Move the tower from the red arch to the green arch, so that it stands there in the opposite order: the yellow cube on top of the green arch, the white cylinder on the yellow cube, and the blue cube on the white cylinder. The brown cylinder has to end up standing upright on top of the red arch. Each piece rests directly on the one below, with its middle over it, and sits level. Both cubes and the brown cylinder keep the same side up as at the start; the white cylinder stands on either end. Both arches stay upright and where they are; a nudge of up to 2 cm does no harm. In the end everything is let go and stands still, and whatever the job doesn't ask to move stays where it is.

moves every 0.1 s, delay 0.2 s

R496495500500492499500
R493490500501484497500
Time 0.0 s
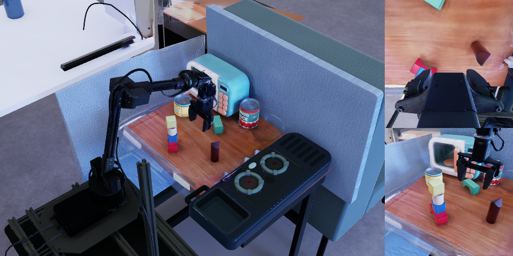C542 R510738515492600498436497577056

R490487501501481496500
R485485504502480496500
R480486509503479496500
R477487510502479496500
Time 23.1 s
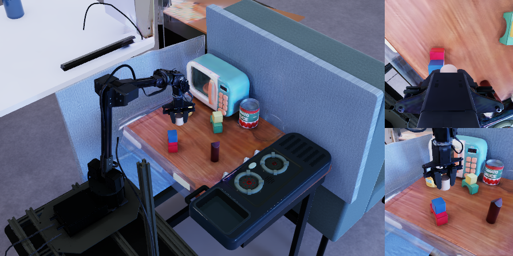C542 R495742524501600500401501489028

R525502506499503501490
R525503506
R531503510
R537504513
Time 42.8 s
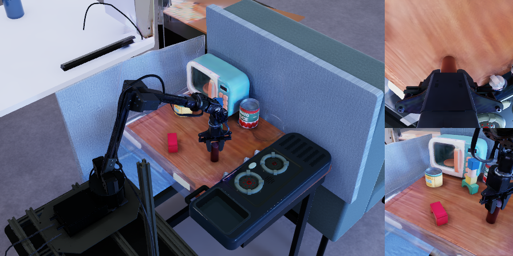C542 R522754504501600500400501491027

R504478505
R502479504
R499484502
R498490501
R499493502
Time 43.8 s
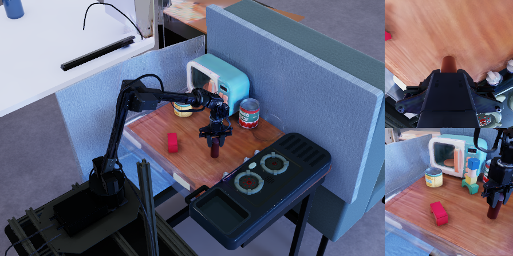C542 R522749504499600499400499491027

R500497501
hold
hold
hold
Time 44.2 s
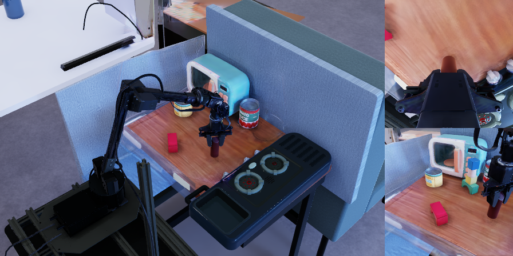C542 R522749504499600499400499491027

hold
R486497507500499500490
R473495513500498500490
R479495511
R474494516500496500490
R468491516
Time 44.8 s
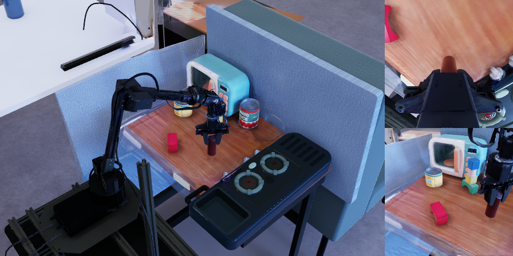C542 R519746505500600499400500494027

R465489518500496500490
R464489519499496500490
R463490519499496500490
R464491519500496500490
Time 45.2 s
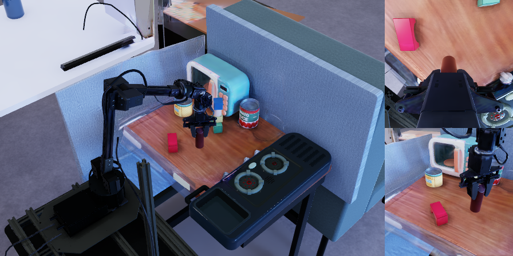C542 R508742509500600500400500495027

R465495519500496500490
R468500516499496500490
R471502514499496500490
R478501511499496500490
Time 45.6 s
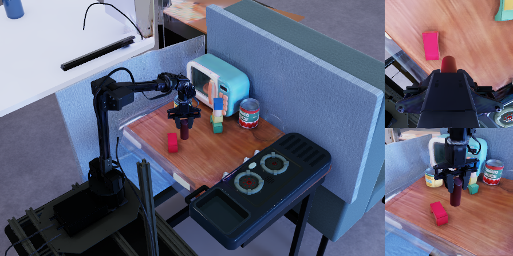C542 R497739515500600501400500495027

R485506508499496499490
R489511506499496499490
R491512505500497500490
R492511505
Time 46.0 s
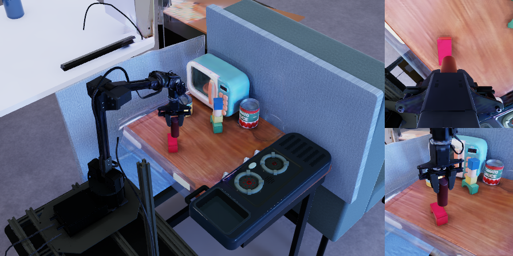C542 R490740518499600500400499494027

R492510505
R492511505499497500490
R492510505499497500490
R495508504
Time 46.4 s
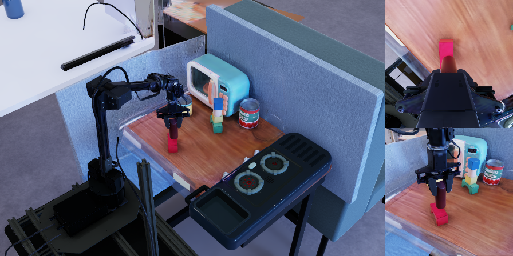C542 R489742518500600501400500494027

R497507503
R497506503
R496505503
R497504502
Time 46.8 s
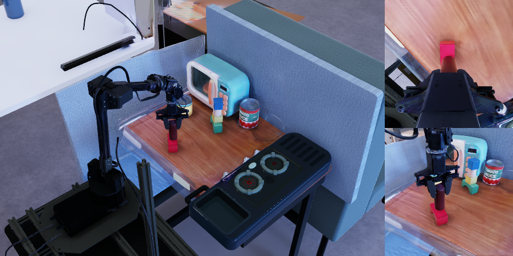C542 R489744519500600500400500493027

R496504502
R496504503
R497504502
R496503502
R497502502
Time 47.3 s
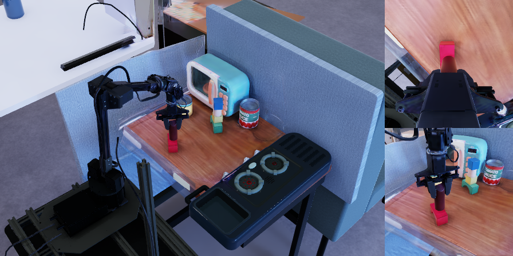C542 R489744519500600500400500493027

R498501501
hold
hold
hold
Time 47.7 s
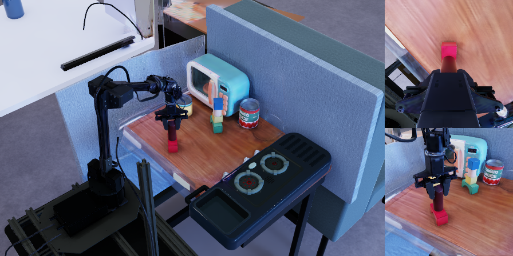C542 R488745519500600500400500492027

R500502500
R499504499
R499503499
R500502500
R500501500500500499530
R500500500500500500530
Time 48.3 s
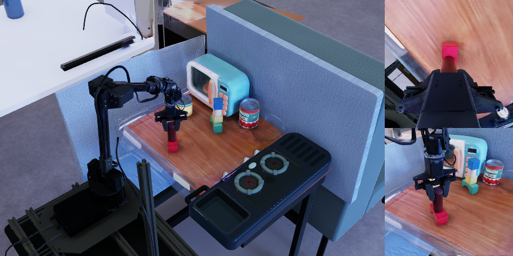C542 R488746519500600500400500492027

R500500500500500500524
R500500500500501500506
hold
hold
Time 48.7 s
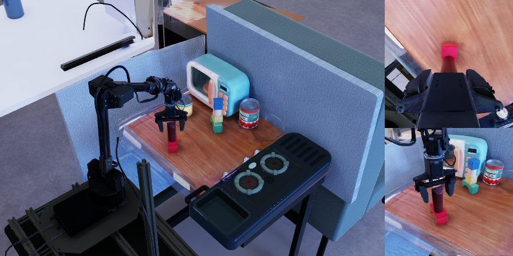C542 R488746519500600500400500491055

hold
R502483502
R503466505
R503461504
R501460502
R499472500
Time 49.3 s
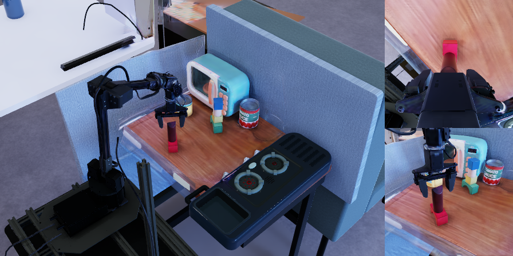C542 R488740519499600498400499492056

R499481500
R498490499
R500494500
R499497500
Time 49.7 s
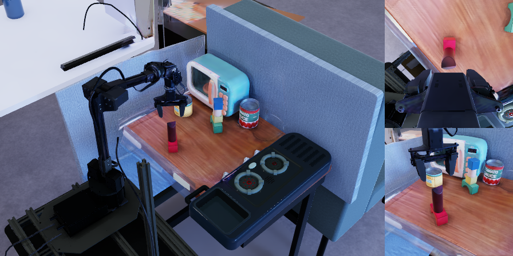C542 R488731519499600499400499492056

R499497500
R499497500
R499497500
R500498500
hold
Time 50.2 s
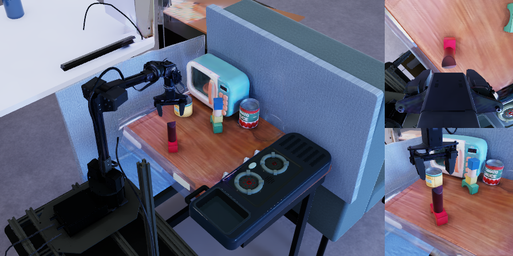C542 R488730519499600499400499492056

hold
hold
hold
hold
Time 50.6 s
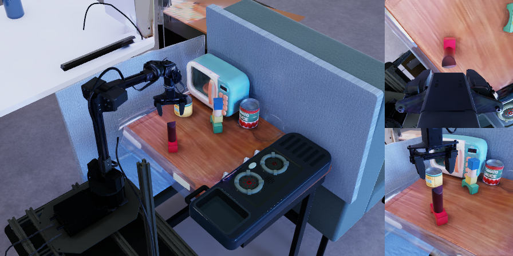C542 R488730520500600499400499492056

hold
hold
hold
hold
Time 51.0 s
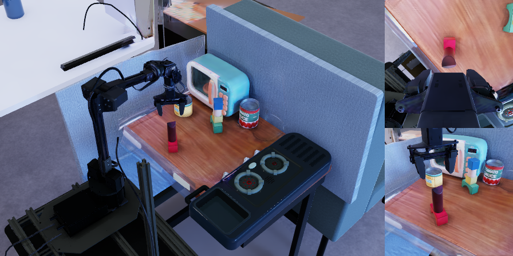C542 R488730520500600499400499492056

hold
hold
hold
hold
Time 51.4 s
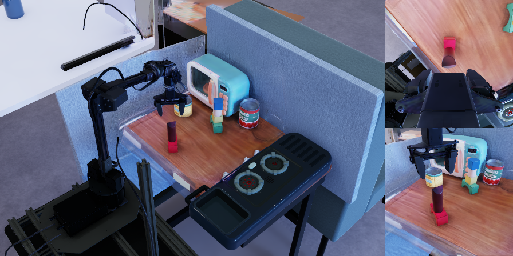C542 R488730520500600499400499492056

done
